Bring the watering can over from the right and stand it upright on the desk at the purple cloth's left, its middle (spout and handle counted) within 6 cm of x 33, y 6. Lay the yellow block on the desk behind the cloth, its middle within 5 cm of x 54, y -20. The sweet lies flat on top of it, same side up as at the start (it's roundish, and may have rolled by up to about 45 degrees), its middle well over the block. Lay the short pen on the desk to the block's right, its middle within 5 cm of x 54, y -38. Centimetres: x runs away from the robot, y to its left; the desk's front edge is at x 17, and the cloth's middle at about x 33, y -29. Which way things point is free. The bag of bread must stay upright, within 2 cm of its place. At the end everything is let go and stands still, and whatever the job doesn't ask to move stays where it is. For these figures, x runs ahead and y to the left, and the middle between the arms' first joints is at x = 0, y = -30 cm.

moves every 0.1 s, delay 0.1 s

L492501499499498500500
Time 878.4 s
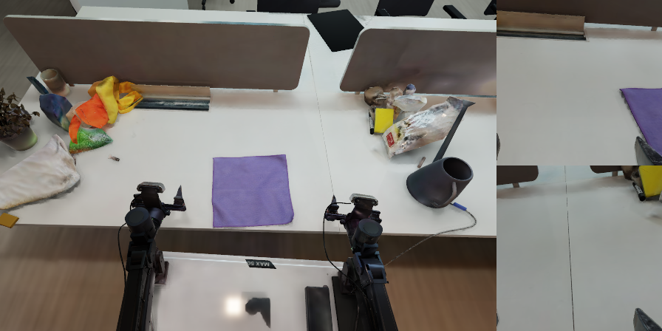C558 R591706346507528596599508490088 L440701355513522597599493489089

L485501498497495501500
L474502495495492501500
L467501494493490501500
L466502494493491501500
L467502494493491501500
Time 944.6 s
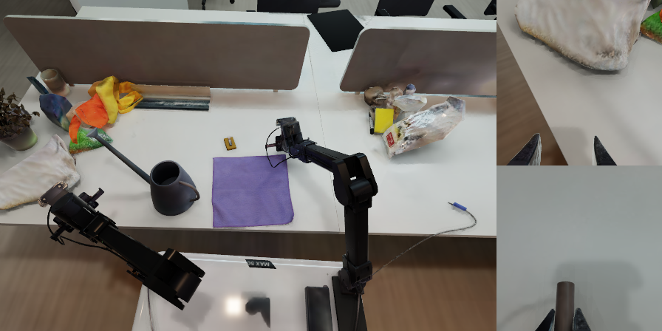C558 R542724420488568572599499517011 L371694332428552546555501584034

R481522507
R491524504
R496519503
R499510504
R500507503
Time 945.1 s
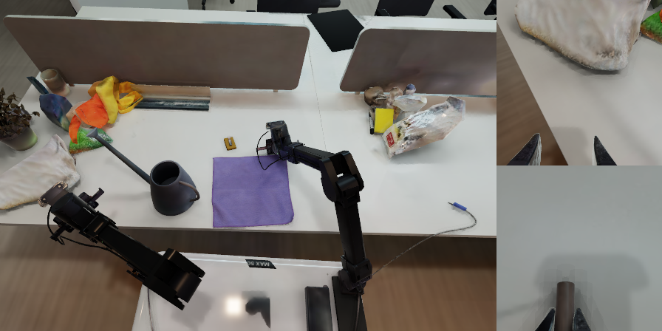C558 R535732422488570571598499518011 L371694332428552546555501584034

R501506502
R501505501
R501505500500501500529
R501505500500501500529
R501506500500501500522
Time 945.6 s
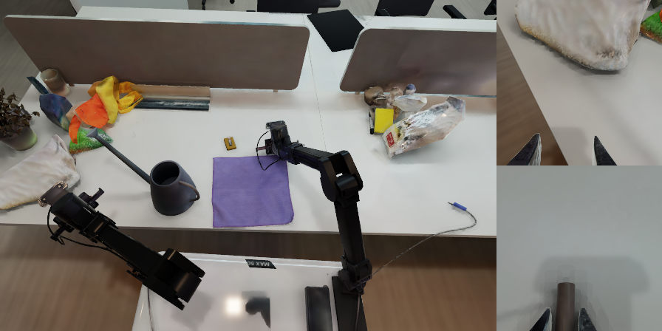C558 R535732423487569572598499518026 L371694332428552546555501584034

R501506500
R501505500
R501505500
R500506500
R501496494
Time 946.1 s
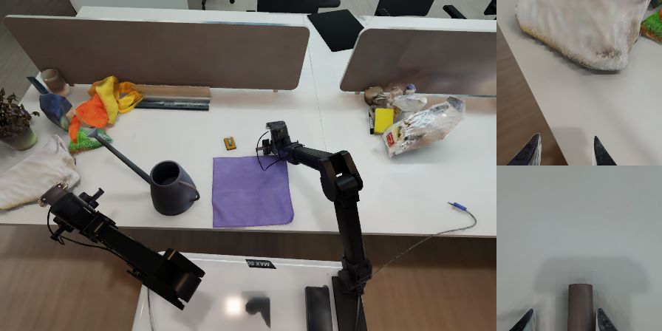C558 R535732423487568572598499518039 L371694332428552546555501584034

R503487490
R504476484
R503466482
R503469483
R503475485
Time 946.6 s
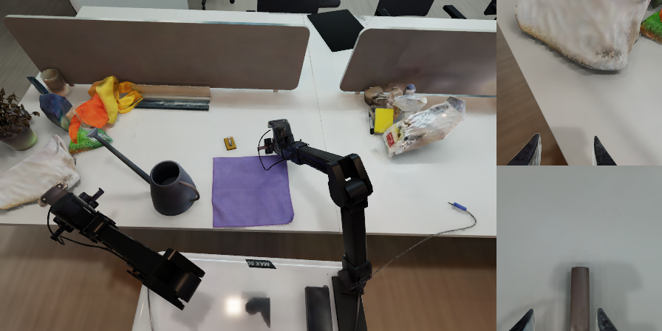C558 R536722417487568572598500519039 L371694332428552546555501584034

R504486489
R503492493
R502498497
R502500499
hold
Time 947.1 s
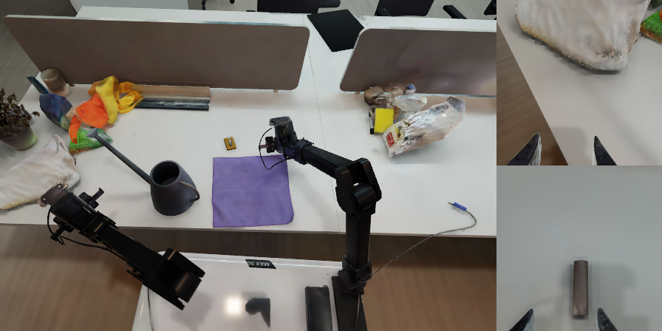C558 R536716413487569572598499518039 L371694332428552546555501584034

hold
hold
hold
hold
hold
hold
